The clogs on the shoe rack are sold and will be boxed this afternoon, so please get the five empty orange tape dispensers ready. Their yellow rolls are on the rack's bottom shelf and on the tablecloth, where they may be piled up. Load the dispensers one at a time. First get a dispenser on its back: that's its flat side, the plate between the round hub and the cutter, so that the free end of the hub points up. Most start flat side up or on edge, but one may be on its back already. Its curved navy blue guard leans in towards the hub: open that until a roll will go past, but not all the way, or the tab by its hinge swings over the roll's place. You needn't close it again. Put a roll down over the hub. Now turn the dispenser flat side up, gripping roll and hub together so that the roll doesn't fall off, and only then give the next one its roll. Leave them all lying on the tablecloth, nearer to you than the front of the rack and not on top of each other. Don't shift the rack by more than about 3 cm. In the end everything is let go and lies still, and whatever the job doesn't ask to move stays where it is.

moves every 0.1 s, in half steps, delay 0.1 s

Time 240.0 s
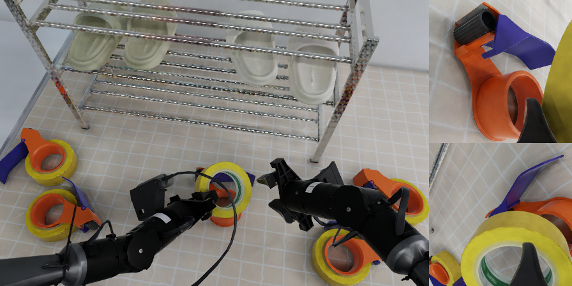C556 R531653323456576547550565442051 L500660322554556563575434495042

R551474461533452463500 L535490483505512503490
R549474461534452464500 L528488488502508502490
R549474459532452465500 L522486496
R549474459532452465500 L516486499
R547474460532452465500 L515488501
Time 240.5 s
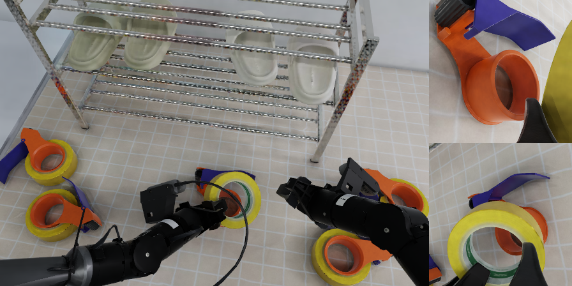C556 R540647318459575552577559476051 L503661320555557561577436491042

R545474460532452465500 L515488501
R545474460532452465500 L515488501
R543476461532452465500 L515488501
R542476459532452467500 L515488501
R541474459532450467500 L515486501
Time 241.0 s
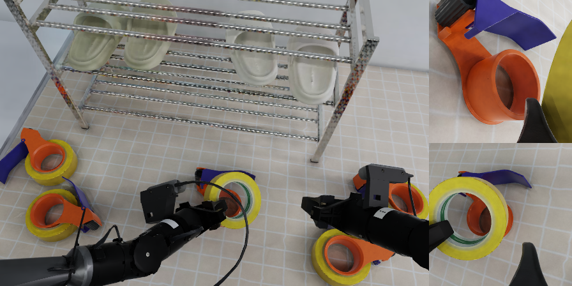C556 R551640311459572557591536520051 L503661320555558561577437491042

R539472459532450467500 L515486501
R537472462532452467500 L515486501
R528476466529458472500 L515486501
R521478471524464479500 L515486501
R512482477518474486500 L515486501
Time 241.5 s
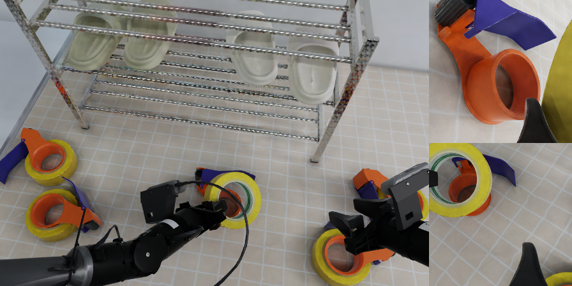C556 R560635306458568560586508551051 L503661320555558561577437491042

R506484480512480491500 L515486501
R503486485509486494500 L515486501
R500488488507488496500 L513488501
R498490490506492499500 L511490502
R496490491504494501500 L507494503
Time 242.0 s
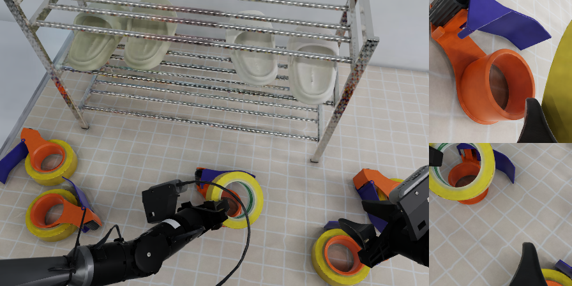C556 R562634304456567559581500559051 L504660319556557560576436490042

R494492493 L505494503
R493492493 L504494501
R493492493 L504494501
R494494493 L504494501
R493494493 L503494504
R493494493 L503494504
R494492493 L503494504
R492494491 L503494504
R493494493 L503494504
R494494493 L503494504
R493494493 L503494504
R493494493 L502496502
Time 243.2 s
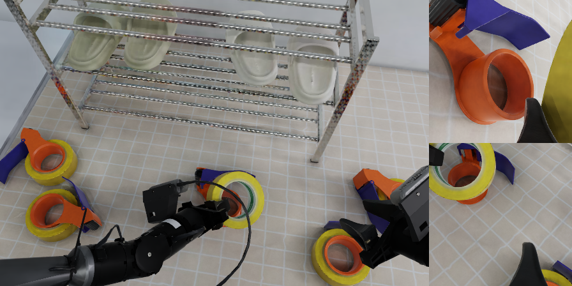C556 R562633304456567560580500559051 L504660319556557560576436490042

R493494493
R492494491
R492494491
R493494493 L500506500
R493494493 L498514500500498500490
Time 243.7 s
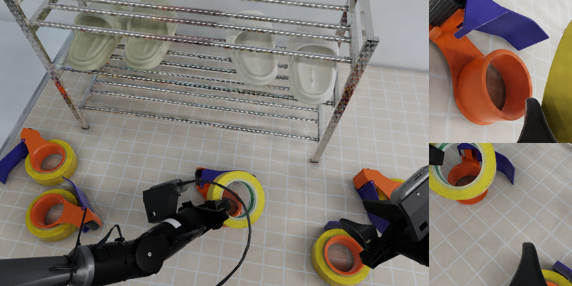C556 R562633304456567560580500559051 L505660319556556560576435490042

R493494493 L496526499500494502490
R492494491 L493536495500492502490
R492494491 L493536493500492502490
R494494493 L493530495502492500490
R497496495 L494530499
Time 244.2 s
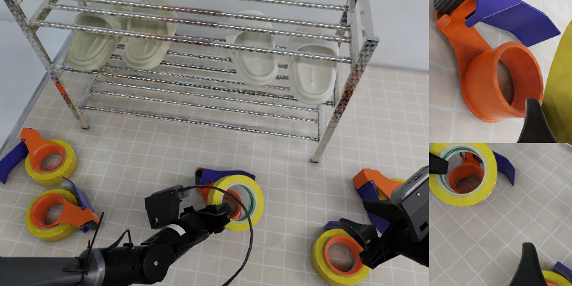C556 R562633304456567560580500560051 L505665319554557562576435494042

R497496495 L492534502
R497496496 L490532502
R497496496 L490528502
R497496496 L487520507
R497496495 L484514511
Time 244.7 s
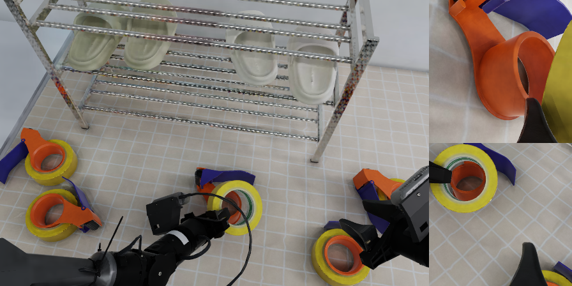C556 R562633304456567560580500560051 L505670318554556562575435494042

R497496496 L481508516
R497496496 L479502519
R497496496 L481502516500498500490
R497496496 L480504514498496498490
R497496496 L482508510493492493490
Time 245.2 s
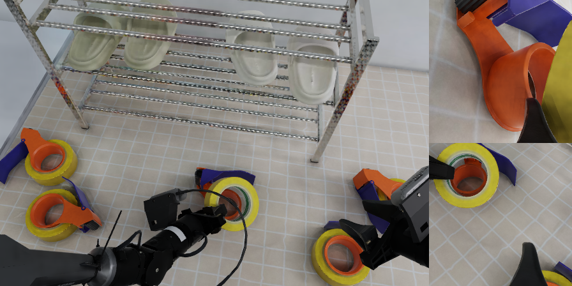C556 R562633304455566560580500560051 L503671322554556563575434494042

R497496496 L484512510489488488490
R497498496 L483514508484482481490
L485516507481478477490
L485518505481476475490
L485518507480474473490
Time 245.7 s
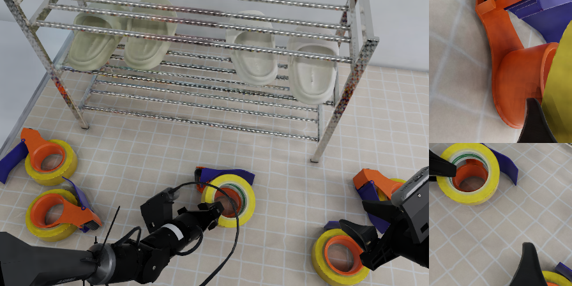C556 R561632303455566560580500560051 L501673322554557562567426509042

L487518505481474475490
L487516505481476475490
L488516502481478477490
L490518502483478477490
L492518502485480479490
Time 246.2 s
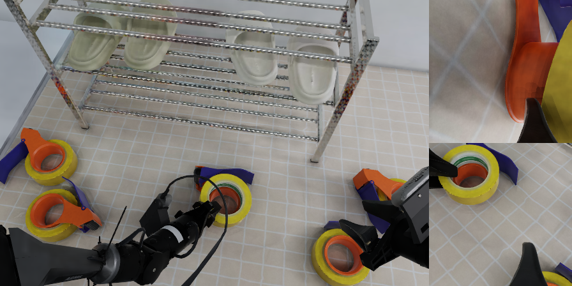C556 R561632303455566560580500560051 L501676322553557562548419533042

L492518500486482482490
L492510500492488489490
L492506502497492495490
L492504502
L492504502
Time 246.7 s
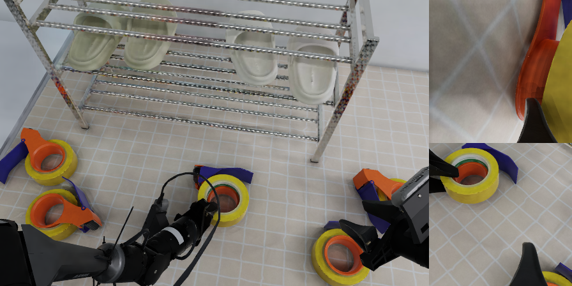C556 R561632303455566560580500560051 L500678323553557563538418542042

L484504491501500504520
L476504482499500504520
L468504472497500507516
L462508465494500509500
L484506462492508510500
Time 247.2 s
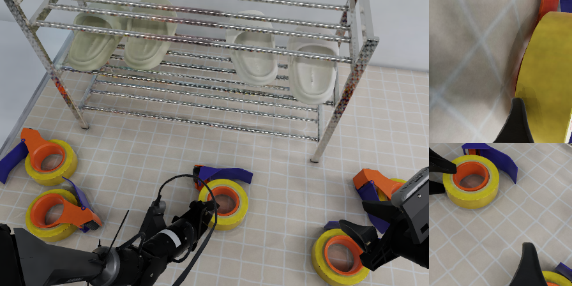C556 R561632303455566560580500560051 L499676320553556563538417541060

L504508460490514510500
L534510448486528511494
L558508437484540513494
L575514429484550520500
L585522425485558526500
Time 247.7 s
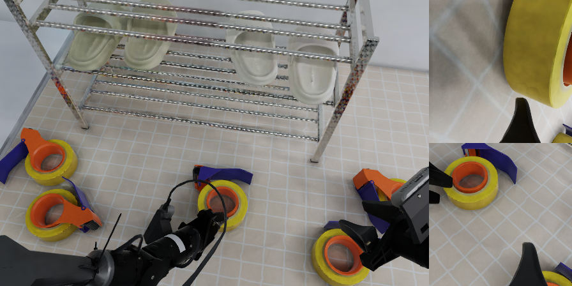C556 R561632303455566560580500560051 L508675312561563548549422540055

L575530429489560535500
L560536436490560543500
L539534453498556549500
L524530468505552554500
L505522497516540560500
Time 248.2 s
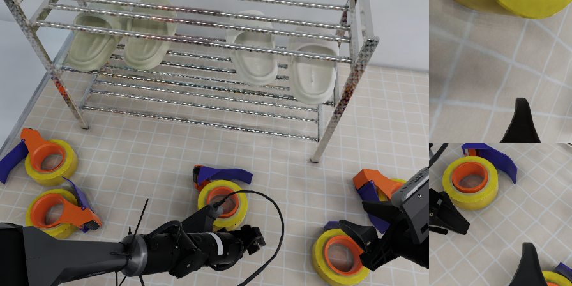C556 R561632303455566560580500560051 L524677302558579521577439516055

L494516520525534562500
L483504546533522561500
L475496564537514562500
L464490581541504561500
L455486591543496559500
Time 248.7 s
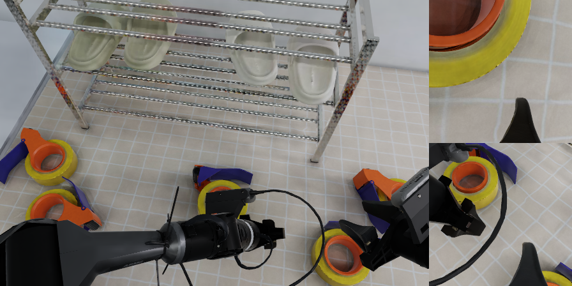C556 R561632303455566560580500560051 L525674312530589534595471491055

L450494582537490552500
L447504570530488545500
L453510549519490535500
L460510535514490528500
L466508523508492521500
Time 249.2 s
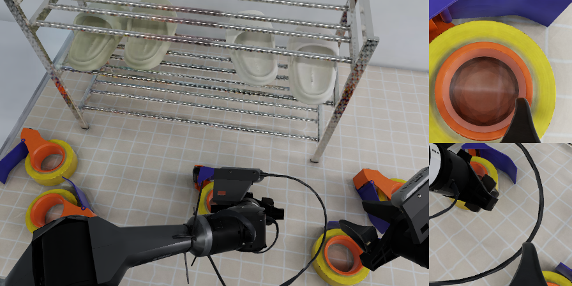C556 R561632303455566560580500560051 L520672326508585552600497491055

L469508519508492517500
L474510512505494513500
L477510507502496510500
L480510504500496508500
L480512504500496508500
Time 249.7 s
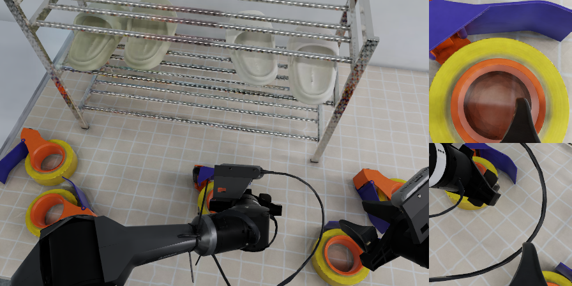C556 R561632303455566560580500560051 L518671327504583555600500492055

L480512502500496508500
L480512502500496508500
L480512502500496508500
L480510502500496508500
L480512502500496508500
L482512502500496508500
L484510501499496506500
L484510501499498506500
L486510501499498506500
L486510501499498506500
L486510501499498506500
L486510501499498506500
L486510501499498506500
L487508499499498506500
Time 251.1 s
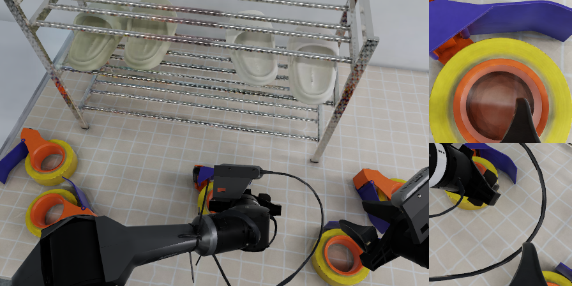C556 R561632303455566560580500560051 L518672328503583556600501493055

L489506498
L492506500
L494504499
L494504499
L496504499
L496504499
L496504499
L496504499
L496504499
L496502499
L496502501
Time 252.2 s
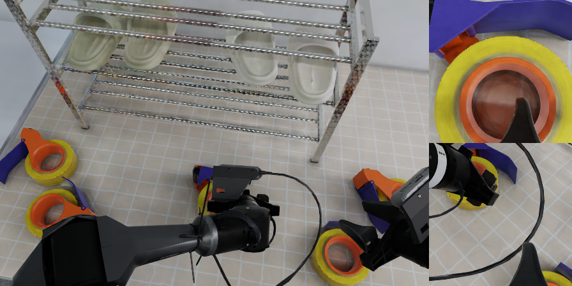C556 R561632303455566560580500560051 L517672328500583555600504494055

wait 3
L503512504500502500500
L506522509500504498500
L509532512
L511538514501504494500
R511508504499508496500 L513534512501504494500
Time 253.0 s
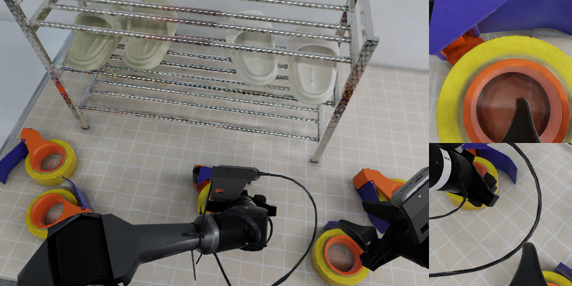C556 R561632303455566560580500560051 L516676329499583555600505493055

R522518508496514493500 L510528510501502494500
R544532515495526485500 L509520506
R566542523495538476500 L507516505
R587538535506548468500 L507512503499502496460
R601530544513552463500 L507510503499502496460
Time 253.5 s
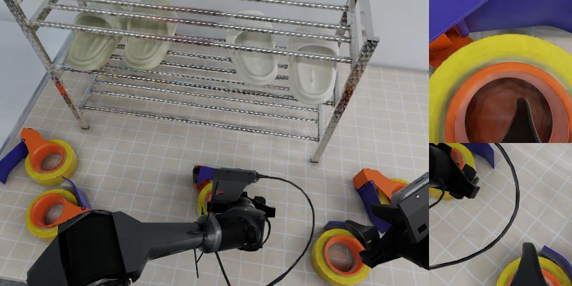C556 R568638305469572563587495549051 L517682331502583556600504492048

R595502554529548461500 L507506503499502496460
R586478560541544463500 L502506500500500498469
R550450565557528470500 L502506500500500500469
R522426567567514476500 L502506500500500500469
R476410560571492485500 L505488503500500498490
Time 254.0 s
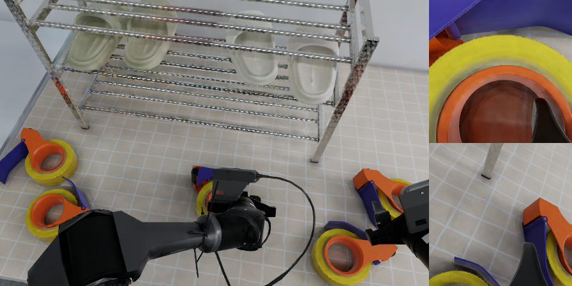C556 R584638316508556582592464515051 L517682331503583556600502492032

R441404549570478492500 L507470505501500496490
R408410531566464501500 L509450506503502495490
R389416515558456506500 L509430506505502493490
R368428495549444512500 L511398506505502487490
R354440477542436514500 L511372504505504483490
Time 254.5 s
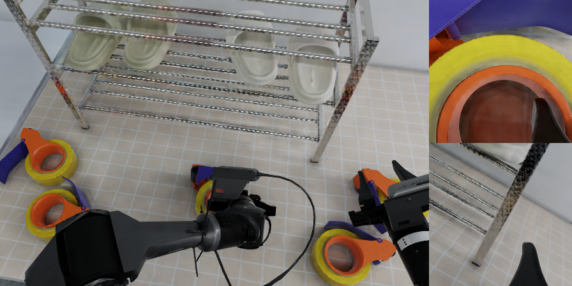C556 R569623322490519598589457517051 L517677331503583556600502491032

R350454457530432518500 L510354488499510465490
R351464443524430519500 L507348474492518453490
R356478426515428521500 L506352462489522439490
R359486413510426518500 L508362458488524431490
R369496400502428518500 L509364455489524427490
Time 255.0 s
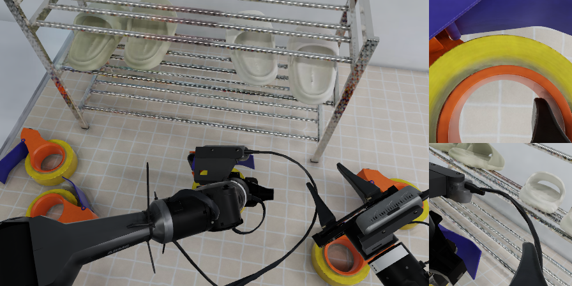C556 R542618312447501585578462550051 L516652326530582549595474485032

R377502391497428517500 L510362457491524426490
R401506398493436514500 L508360462493522428490
R422508408492446510500 L507360464496518429490
R444506428491458508500 L506366468498516433490
R460504443493468506500 L505370473499514437490
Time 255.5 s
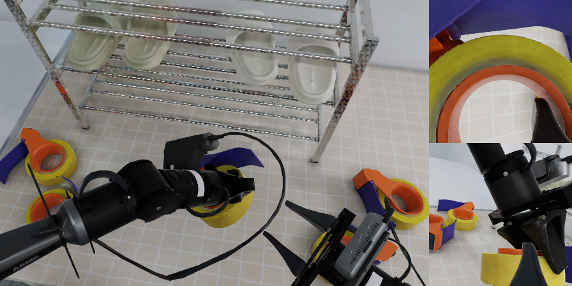C556 R525620296421499561558470575051 L514635318563569534577439481032

R471500457495476505500 L502374471498512439490
R476500464497480505500 L500374469496512440490
R482498473498486502500 L497370464495514438490
R488498480498488502500 L496368460493516436490
R489498484498492502500 L497374464496514440490
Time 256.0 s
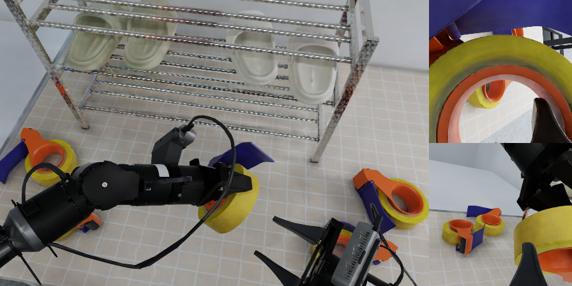C556 R521621290415499552551473582051 L513616310589542520545413481032

R491496486500492502500 L495384468497512445490
R492498489500494502500 L495402476499508457490
R492498489500494502500 L494416481501506465490
R492498489500494502500 L493430487503504473490
R492496489498494502500 L494438489503502477490
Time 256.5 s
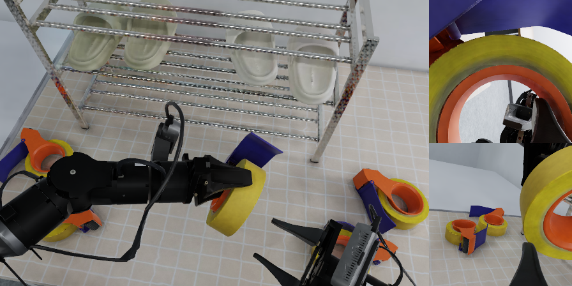C556 R520621290414499552550473582051 L513605307597522513524404483032

R492496489498494502500 L494448491504500481490
R494496491498494502500 L496454491505500485490
R494496491500494502500 L497460495503500487490
R492496491500494502500 L497464496504500489490
R492496489500494502500 L499464496504500489490
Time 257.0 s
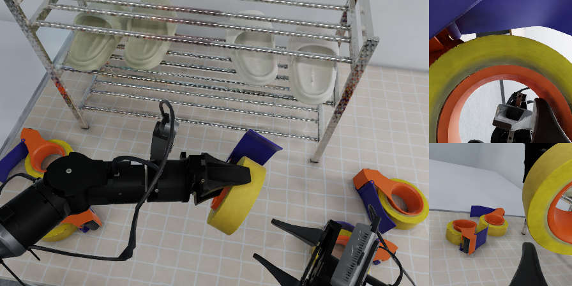C556 R520621290414499551550473583051 L513604306597519513521404483032

R492496489500494502500 L499464496504500489490
R494496491500494502500 L499464496504500489490
R494496491500494502500 L499462496504498489490
R492496489500494502500 L499462496504498489490
R492496489500494502500 L500464498502498489490
R492496491500494502500 L498464498502498489490
R494496491500494502500 L498462498502498489490
R494496491500494502500 L498462498502498489490
R492496491500494502500 L498462498504498489490
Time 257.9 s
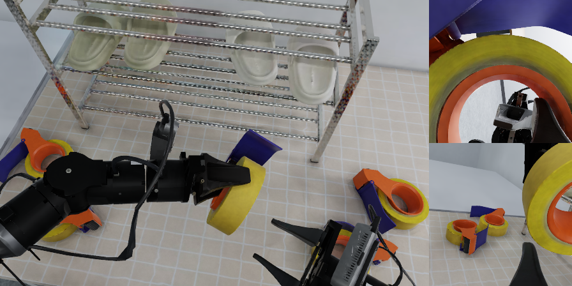C556 R520621290414499551550473583051 L513604306597519512521404483032

R492496489500494502500 L500462498504498489490
R492496489500494502500 L500462498504498489490
R494496491500494502500 L498462498504498489490
R483492497499494504500 L498462498504498489490
R470488502497494507500 L498462498504498489490
R451484512498496509500 L498464498504498489490
R440482527498498509500 L498462498504498489490
R441486531 L500462498504498489490
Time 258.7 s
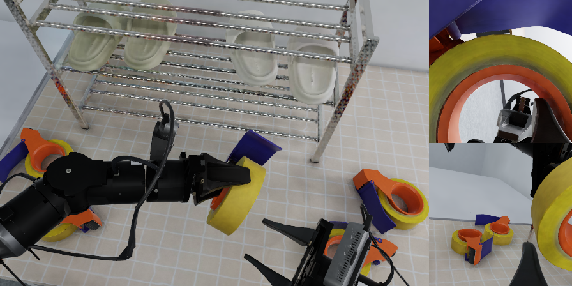C556 R514618290413495549549476584051 L513604306597519512521404483032

R446488527 L500462498504498489490
R455492521 L498462498504498489490
R462492516 L498462498504498489490
R468494513 L498462498504498489490
R471496510498498500500 L498462498504498489490
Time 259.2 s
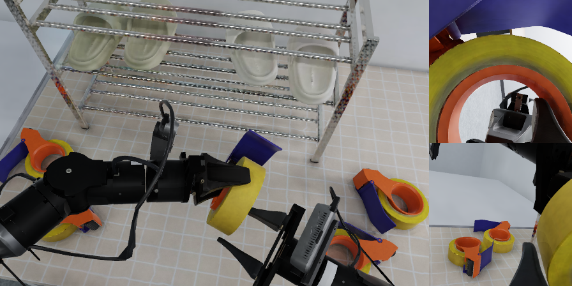C556 R506618295414496550550478584051 L513604306597519512521404483032

R481496506498498500460 L498462498504498489490
R486498503500496500460 L500462498504498489490
R490498500500496500465 L500464498504498491490
R492498502502498500471 L498472498500498492490
R492500502502498500472 L498474500498498492490
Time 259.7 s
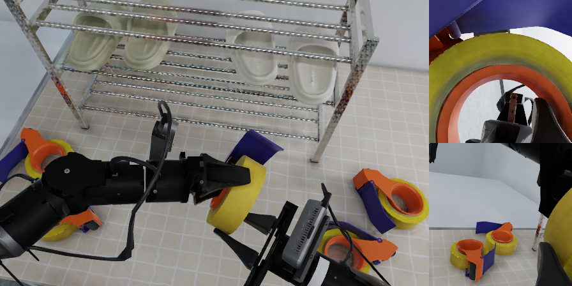C556 R504618296413496550549479584029 L513603306598518512520404481032

R492500502502498500472 L498474500498498492490
R492500502 L500474500498498492490
R492500502 L500474500498498492490
R492500502 L500474500498498492490
R492500502 L500474500498498492490
R494490501502498502490 L500482500497498495525
R494480499505498505490 L500490502497498496525
R494470499507496507473 L494498501498498500520
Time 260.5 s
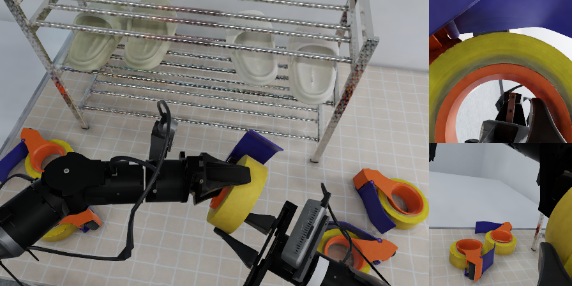C556 R504618296414497550550479584028 L513601306598516512519403482052

R495456495510496510473 L488514502499500504500
R498450490511494514473 L476516503497500507500
R501448484511492516490 L466520503498502509500
R509452482511494514490 L454514503498502509500
R514456481513492512490 L446508505497504507500
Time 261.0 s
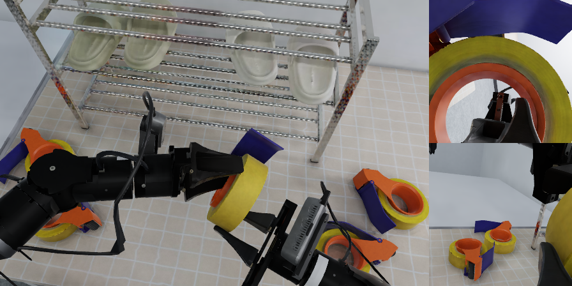C556 R505618297414496551550481584028 L507599307598516514518403483055

R509464496517498503490 L432528508508500521525
R500470510520502496490 L424548509521498534525
R495480534523510483490 L413568512531494549531
R493492557526516470490 L403580514534492556521
R494506571528520459490 L395584516535492560510
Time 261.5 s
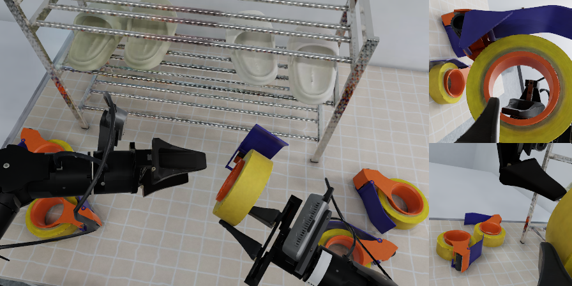C556 R507620302417503556553470580028 L491604310592532522537412470098

R495514577529522451490 L393584516533492563500
R497518574528518447490 L391586516533492563500
R498518570525516444490 L389586517533490561500
R499520564523512442490 L388584519533490561500
R500522559520508441490 L388584519533490561500
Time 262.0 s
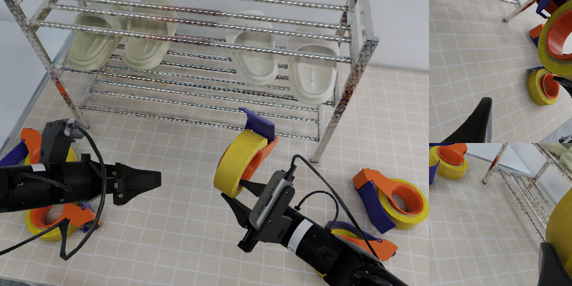C556 R509632318434529569544441567028 L469617314572555542569444455099

R503524553517504441490 L390582519531490559500
R503526546514500440490 L391580516531490559500
R504526538510496439490 L405570515525492550500
R503526534507492437490 L419560513521492543500
R505526525504486438490 L440548508513494532500
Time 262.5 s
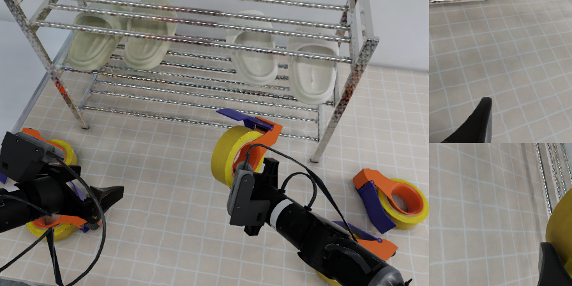C556 R513646328457555571513426566028 L450628317547564560586483451099

R506526519498484439490 L454542505509496525500
R506526511494480442490 L466534503504496518500
R506524507493478444490 L473530499500498512500
R504522501491476445490 L482524500497498507500
R503522495487474448490 L489522498495498505500
